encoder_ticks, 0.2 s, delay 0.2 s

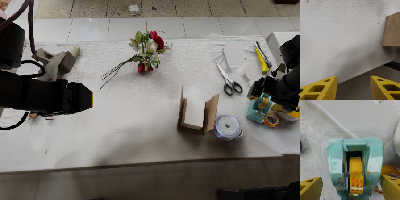R joints -6 99 64 -54 0 28, 296 -338 44, 1 0 -100, -55 -84 0, 68. L joints -4 73 68 -68 28 -5, 247 215 193, 22 -49 -84, -11 -87 48, 38. Camera 71 76 556, 44 -5 -90, -6 -100 3
1983,3172,2771,1433,2050,2362,68,2003,2874,2816,1273,2368,1991,38

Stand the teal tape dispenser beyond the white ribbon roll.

1985,3179,2748,1454,2050,2364,68,2003,2874,2816,1273,2368,1991,39
